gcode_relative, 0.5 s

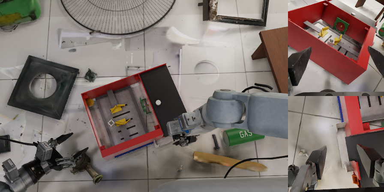R 282 -39 141, -8 38 -92, 97 22 1, 49. L 267 275 163, 59 -72 -36, -63 -69 35, 84. Camera 105 62 1183, 30 -1 -96, -2 -100 0

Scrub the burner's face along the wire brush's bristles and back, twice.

T1 G91 G1 X-24.8 Y-65.2 Z-23.7 A2.4 B1.2 C-9.2 S50.2
T2 G91 G1 X-49.4 Y26.0 Z-49.5 A-8.2 B5.4 C9.1 S84.4
